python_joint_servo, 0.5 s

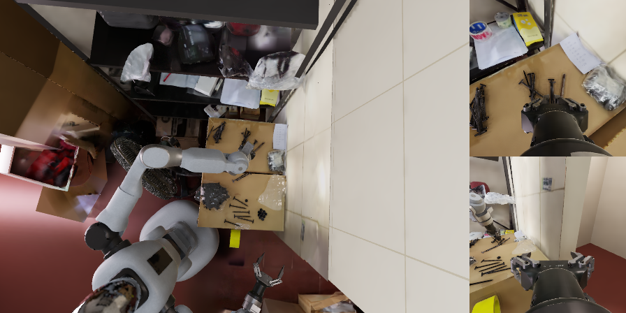R joints -105 58 70 133 41 -33 -23, 420 -342 179, 92 27 -29, 28 -96 0, 102. L joints 154 68 -94 -65 -156 18 -55, 704 127 21, 44 10 -89, 23 -97 1, 13. Camera 497 26 1415, 8 9 -99, 75 -66 0
right.servo_j([-1.834, 1.009, 1.219, 2.315, 0.716, -0.571, -0.407])
right.gripper.move(0.102)
left.servo_j([2.689, 1.194, -1.636, -1.139, -2.723, 0.319, -0.954])
left.gripper.move(0.013)

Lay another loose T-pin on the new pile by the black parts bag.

left.servo_j([2.605, 1.099, -1.650, -1.290, -2.620, 0.478, -0.875])
